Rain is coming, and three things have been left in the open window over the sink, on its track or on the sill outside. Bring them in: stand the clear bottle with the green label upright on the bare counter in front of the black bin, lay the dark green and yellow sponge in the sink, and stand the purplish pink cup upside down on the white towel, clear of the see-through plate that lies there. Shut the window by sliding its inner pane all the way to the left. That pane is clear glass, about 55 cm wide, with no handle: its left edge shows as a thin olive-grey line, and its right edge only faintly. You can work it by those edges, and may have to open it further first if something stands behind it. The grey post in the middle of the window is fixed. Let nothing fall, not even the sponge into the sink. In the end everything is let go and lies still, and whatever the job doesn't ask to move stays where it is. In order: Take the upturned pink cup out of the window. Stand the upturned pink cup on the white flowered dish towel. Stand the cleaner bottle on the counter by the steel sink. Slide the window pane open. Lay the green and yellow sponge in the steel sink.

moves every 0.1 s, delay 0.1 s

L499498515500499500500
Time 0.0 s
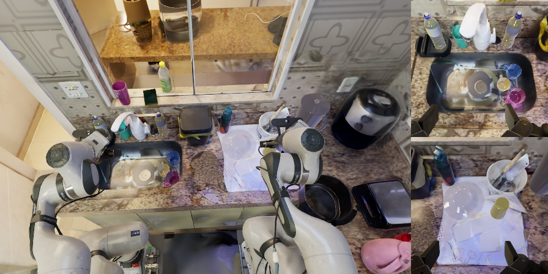C558 R572722380497587549600501505089e570678227 L390723368497587550600500507089e423677221

L498497530500497500500
L497495544499496500500
L498495540498496499500
L499494545498496499500
L499492550498495498500
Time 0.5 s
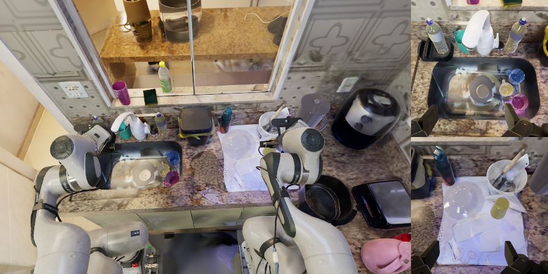C558 R572722380497587549600501505089e570678227 L388723376494587549600501510089e422670227

L500491555499495498500
L501492546499495498500
L501493547499495498500
L501493549500495498500
L499491554501494498500
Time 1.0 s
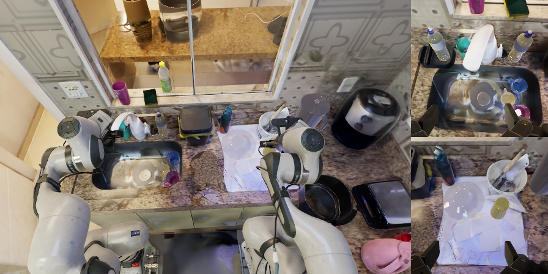C558 R572722380497587549600501505089e570678227 L387722391492588548599501514089e420659243

L499493545500495498500
L498494546501494499500
L496495549501493499500
L495495553502492500500
L495495544502494500500
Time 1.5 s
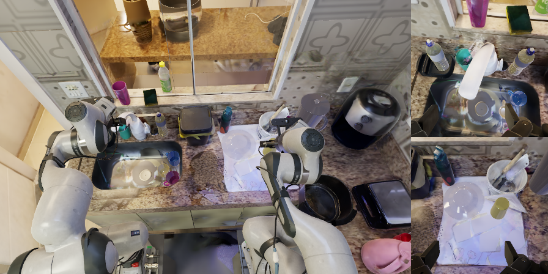C558 R572722380497587549600501505089e570678227 L387721406491587548598500519089e418653258

L494497546502493501500
L492497548503492502500
L492497553503491502500
L493497544503493502500
L493498546503493502500
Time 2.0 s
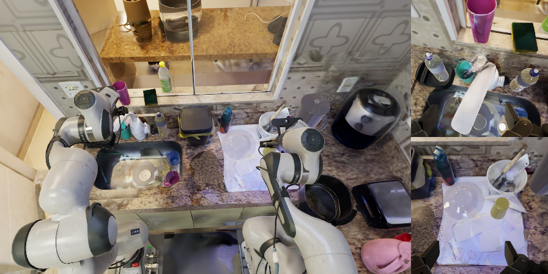C558 R572722380497587549600501505089e570678227 L386722421487586549596499526089e416650273

L492499549505492503500
L492499553506491503500
L494499544505493502500
L494500546505492502500
L492500549506491502500
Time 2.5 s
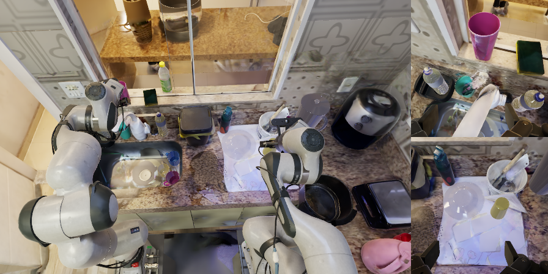C558 R572722380497587549600501505089e570678227 L384723436481584551594501534089e414649286

L492500554507490502500
L494500545506493502500
L494501547506493502500
L494501550507492502500
L494500553508491502500
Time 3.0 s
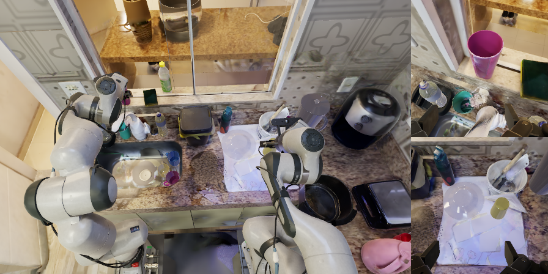C558 R572722380497587549600501505089e570678227 L382726451473580554590502543089e410652300

L495500546507492501500
L496500543507493501500
L497499539506494501500
L499497535506495501500
L500497531505495501500
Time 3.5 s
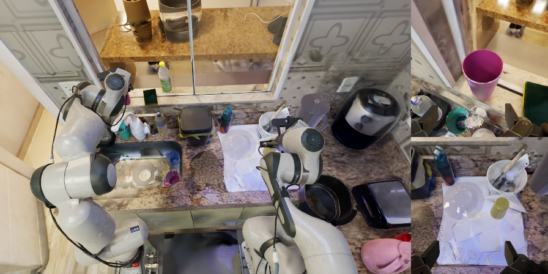C558 R572722380497587549600501505089e570678227 L380728463467576556587501549089e406655311

L499496527504496501500
L498496522504496501500
L497496519503496501500
L496496517503496502500
L497495516503496502500
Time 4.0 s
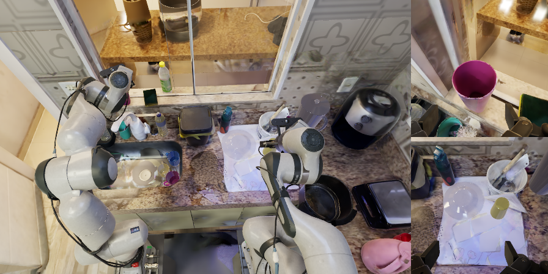C558 R572722380497587549600501505089e570678227 L380729470466574558586499552089e404658317

L497495515502496502500
L498495512502496501500
L498495509501497501500
L497495507501497501500
L497494505501497502500
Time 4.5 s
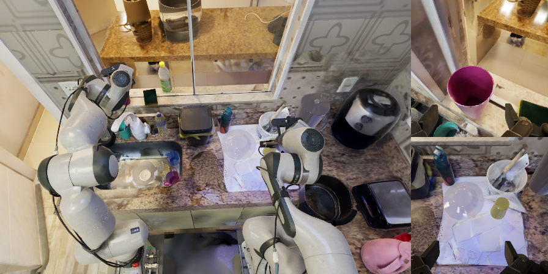C558 R572722380497587549600501505089e570678227 L380729473465573558585499553089e404659320

L497494504501497502500
L498494503501497502500
L499495503
L499497502
hold
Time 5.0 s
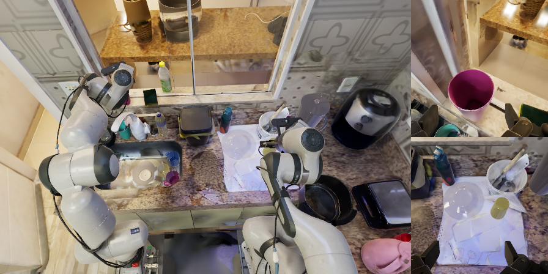C558 R572722380497587549600501505089e570678227 L379728474462572558584500555089e404659320

hold
hold
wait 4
L496507505
L491513509
L487520515
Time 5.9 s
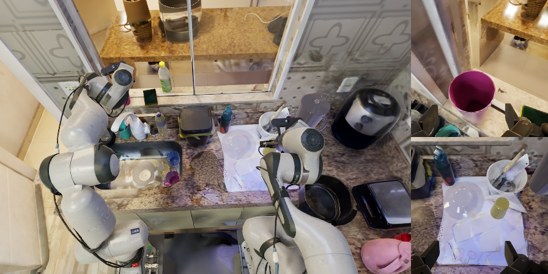C558 R572722380497587549600501505089e570678227 L378728474461572558583500555089e404660321

L487523519
L490521521
L495513517
L497509516502502499500
L497506514502502499500
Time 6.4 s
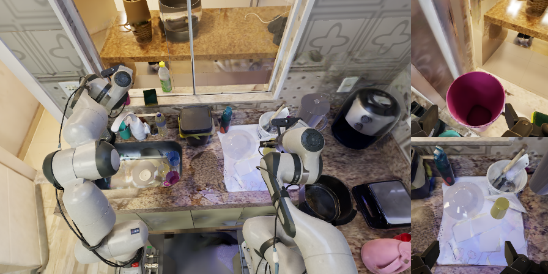C558 R572722380497587549600501505089e570678227 L374736478461573556583501556089e402664327

L497506513502502499500
L497506512502502499500
L497506511502502499500
L498506511502502499500
L498505511502502500500
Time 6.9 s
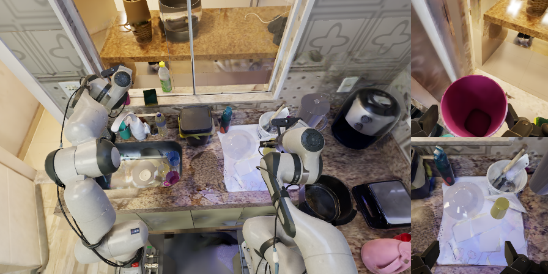C558 R572722380497587549600501505089e570678227 L372739481461573556582501557089e401666330

L498505511502502500500
L499503509502502500500
L500501507502502499500
L501499506502502499500
L501498505502502499500
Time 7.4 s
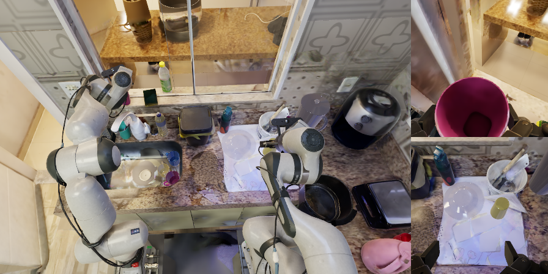C558 R572722380497587549600501505089e570678227 L371741483461573556583501556089e401668332

L501499504502502499500
L501499504502502499500
L501500503
hold
hold
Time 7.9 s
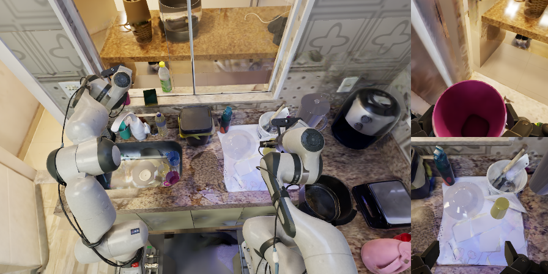C558 R572722380497587549600501505089e570678227 L372740484462572558583500555089e400668332

hold
hold
hold
L499500499500500500460
L499500499500500500460
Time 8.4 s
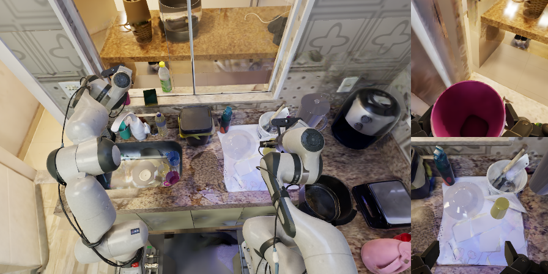C558 R572722380497587549600501505089e570678227 L372740484462572558583499555086e400668332

L499500499500500500460
L500500499500500500460
L500500499500500500460
L500500499500500500460
hold
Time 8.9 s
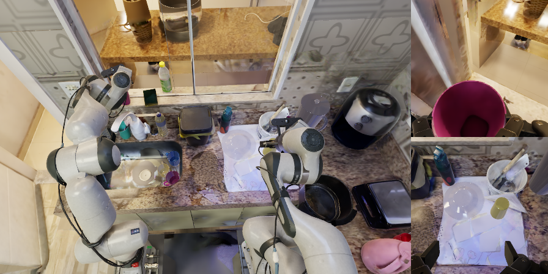C558 R572722380497587549600501505089e570678227 L372740484462572558583499555077e401667331

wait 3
L500495499
L500489499
L505472493
L509456487
L509460486
L507472486
L504488487497499500490
L503500488496499499490
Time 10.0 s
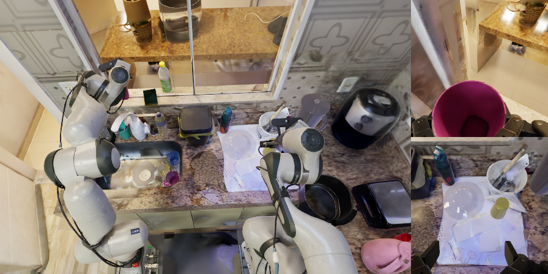C558 R572722380497587549600501505089e570678227 L373728484462570561584498554077e402665328

L502504489496499499490
L502503489496499499490
L502500491497499500490
L501498493
L500497495
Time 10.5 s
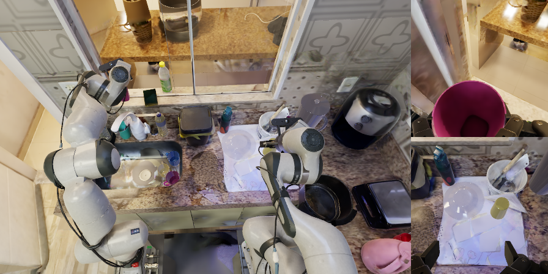C558 R572722380497587549600501505089e570678227 L374730482462572559583499555077e402664328

L499498498
hold
hold
hold
hold
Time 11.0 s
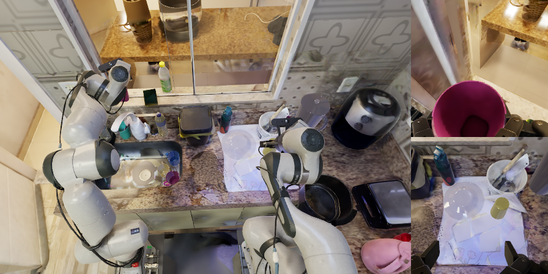C558 R572722380497587549600501505089e570678228 L374729480462572558583500555077e402663326

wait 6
R493497504500499505500 L512493496500501496490
R486494509500499510500 L524486490500501493490
R480491513500498515500 L533478484500502491490
R483490513500499513500 L525481484500501494490
R482488515500499513500 L526481479500501493490
R481487517500499514500 L528483476499501492490
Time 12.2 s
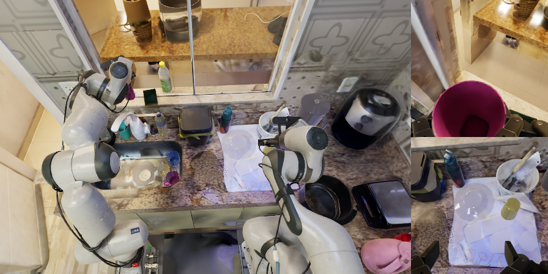C558 R568722381487586549599511507089e574677229 L383724479470574559584492554077e404661323

R478486519500499516500 L533482473499502490490
R484488516500499513500 L523487477499501493490
R483488517500499514500 L525488475499502491490
R481487518500499515500 L529490474499502488490
R480486519500499516500 L531490474499503486490
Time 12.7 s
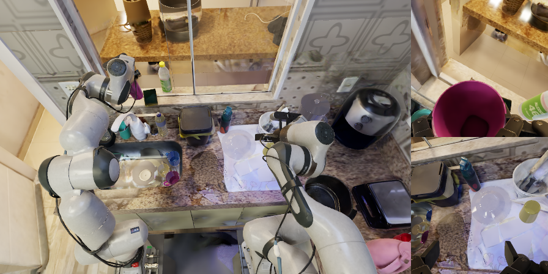C558 R562719385473583548596527508089e580674233 L395718474481578560584481551077e406657317

R478485521500498517500 L534490473500503485490
R476484522500498519500 L536490472500503483490
R479485520500498516500 L529492475501503486490
R479485520500498516500 L530493475501503485490
R478484521500498517500 L531493475501503484490
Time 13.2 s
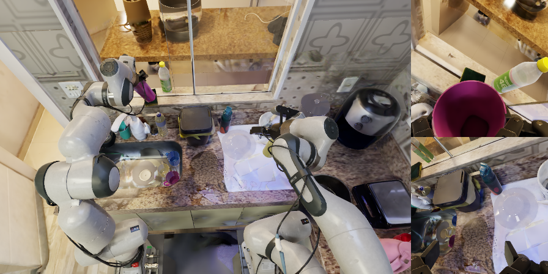C558 R553715390455576546588546509089e587671239 L410716466502580559580463547077e409654309

R482486519501498515500 L525494480502502487490
R482486520501497515500 L526493479502503486490
R480485520501497516500 L529493478502503484490
R483486518501498514500 L523493481501502487490
R482486519501498514500 L525494479501502486490
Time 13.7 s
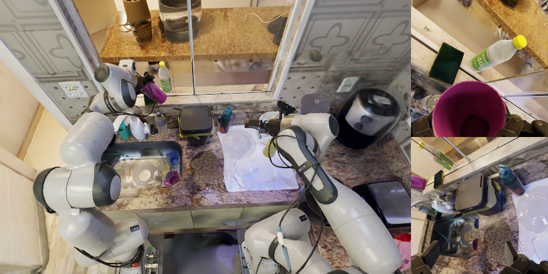C558 R546712394440567544577563510089e594669245 L424714460523577559572445542077e412652303

R482485520501498515500 L530493477500503484490
R485487517502498513500 L525494479500503486490
R484487518502498514500 L528493478500503485490
R483486519502498515500 L532492477500503484490
R486487517502498512500 L527493480500503486490
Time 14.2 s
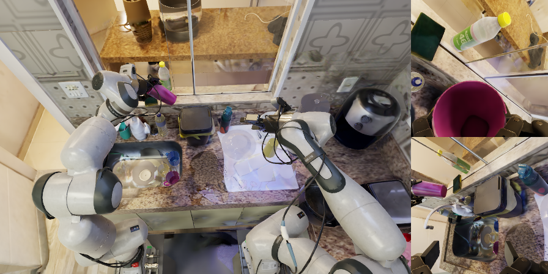C558 R539708399429556543565575510089e600668252 L436713454542570558561431539077e414651299

R485487517502498512500 L529493478500503485490
R484487518501499513500 L532492477500504483490
R487488516501499512500 L525493480501503486490
R486488517501499512500 L527492479501503485490
R486488518502499513500 L530492477500503483490
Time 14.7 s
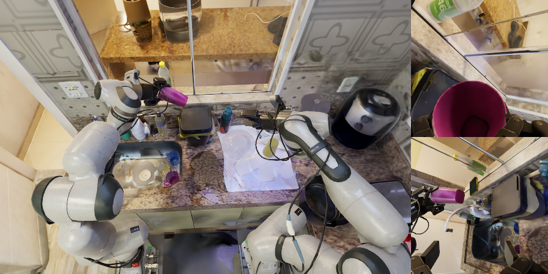C558 R532705402420544541552585511089e607669258 L450711448559559556547419536077e416650295

R488489516502499511500 L525492480500503486490
R488489516502499511500 L527493478500503485490
R487488516502499511500 L530492477500503483490
R490489515502500510500 L524493480500503485490
R489489515502500510500 L526493479500503484490
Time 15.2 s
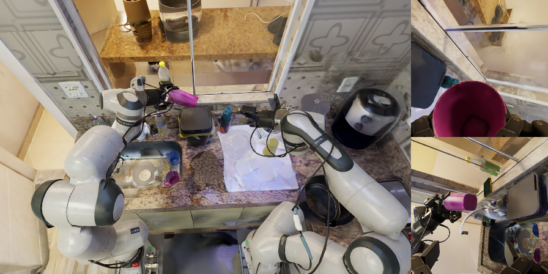C558 R527703406414532539540591511089e612669265 L463709441573544553530411533077e417650292

R489489515502499510500 L529492478500504483490
R491489513502499509500 L524492481500503485490
R492489512502500509500 L525493481500503485490
R493489512502500508500 L524492481500503485490
R493489511502500508500 L524493482500503485490
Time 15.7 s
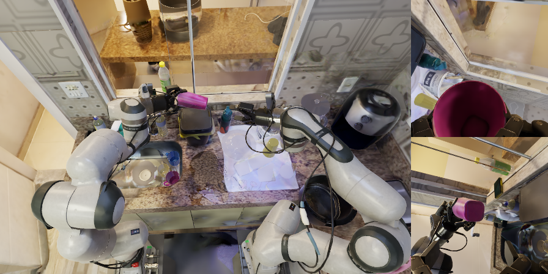C558 R523701409411524538530595511089e616670272 L475707435583528548513406532077e418650291

R496490509502500507500 L515495486500501490490
R497490508502501506500 L512496488500501492490
R499491506502501505500 L510495489500501492490
R499491506502501504500 L509495489500501492490
R500491505502500504500 L508496490500501493490
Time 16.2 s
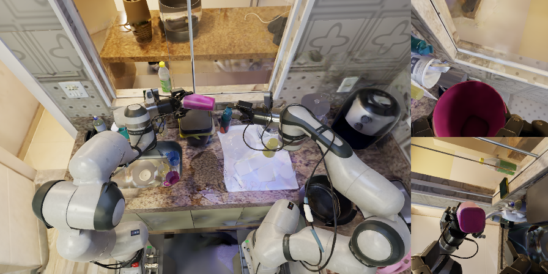C558 R521700410409519538525596511089e618671275 L483706431587516546501405532077e418650291

R500492506502500504500 L506497491500501494490
R500492505502501504500 L506497492500501495490
R500492505502501504500 L505497493500501495490
R500492505502501504500 L506497494500501495490
R500492505502500503500 L505498495500500496490
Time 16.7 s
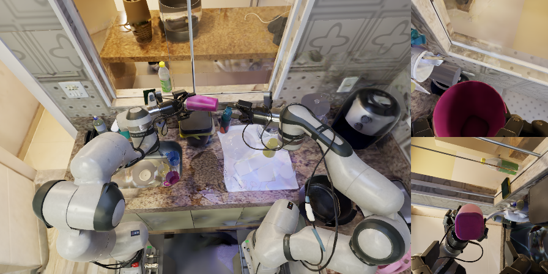C558 R520700411409518537523597511089e619671276 L488705429589509544494405531077e418650291

R500493505503500503500 L502499496500500497490
R501493505503501503500 L500500497
R501493504502501503500 L498500498
R501493504502501503500 L498499499
R501493504502501502500 L498499499
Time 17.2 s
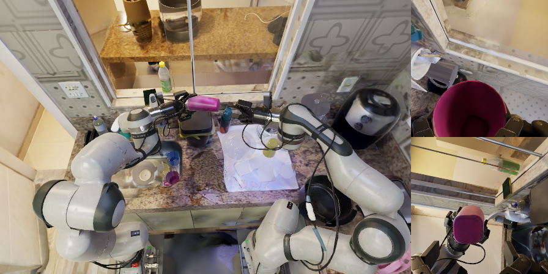C558 R520699411409517537522597511089e619672277 L489705428589507544492405531077e418650291

R501494503 L498499499
R501496502
R500498501
hold
hold
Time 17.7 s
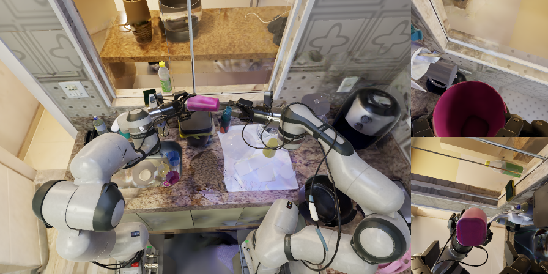C558 R520698412409515538521597513089e620672278 L488705428589506544491405531077e418650291

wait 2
R486501504
R472501507
R470502508
R468504510
R472505513
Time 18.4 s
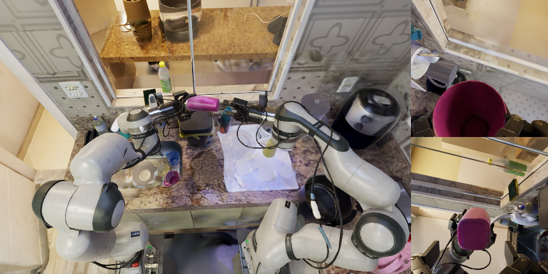C558 R512697413409513538519597513089e621672283 L488704428589506544491405531077e418650290

R476506514
R482505513
R486505512
R489504511
R490504510
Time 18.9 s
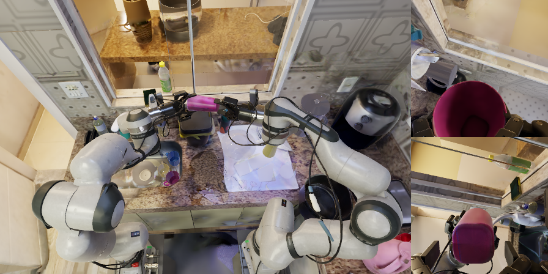C558 R504698416408513538519597513089e620671291 L488704428589506544492405531077e418650290

R490504509
R493503508
R493503508
R493503508
R494503507
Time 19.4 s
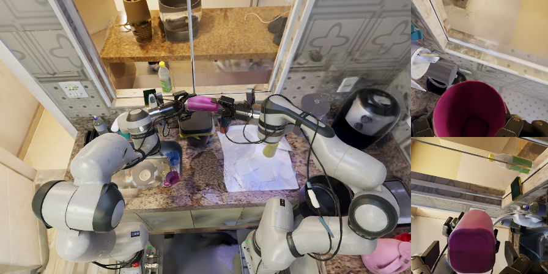C558 R501699417408513538519597513089e619670295 L488704428589506544492405531077e418650290

R495503507
R496503506
R498502506501500499460
R499502505501500499460
R499501504500500499460
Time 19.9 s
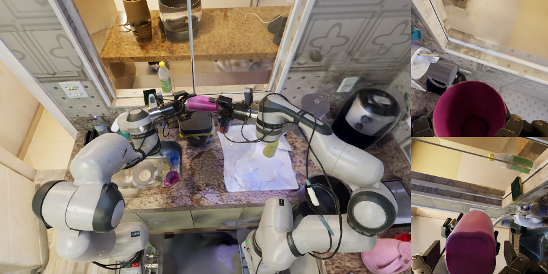C558 R500700418408513538519597513082e619670297 L488704428589506544492405531077e418650290

R499501504500500499460
R499500503500500499460
R499501503500500499460
R500501502500500499460
R500501502500500499460
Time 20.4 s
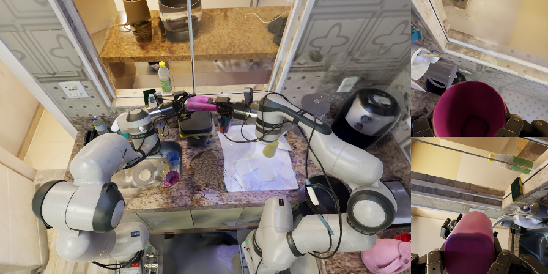C558 R500700419408513538520597513059e619670297 L488704428589506545491405531077e418650290

R501501502
R501501502 L502501499
R501501501 L502501499
R501501501 L502501499
R502501501 L502501498
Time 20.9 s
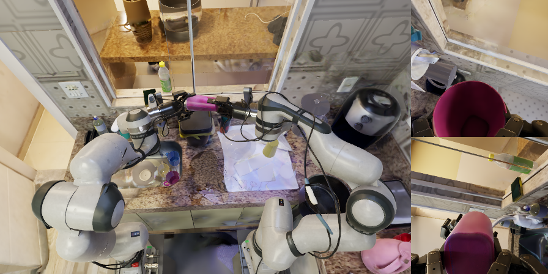C558 R499699419408514538520597513059e618670298 L487704428589506545491405531077e418650290

R502502501 L503501498
R502502501 L503501498
R502502500 L503501498
R502502500 L503501498
R502501501 L502501498
R501501501 L502501499
L502501499
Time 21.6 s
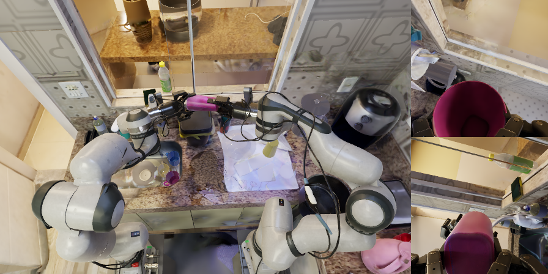C558 R499699419408514537520597513059e618669297 L488704428589506545491405531077e418650290

L502501499
L502501499
L502501499
L502501499
L502501499
L502501499
L502501499499501501514
L502501499499501501513
L502501499499501501513
L499501500499500500506
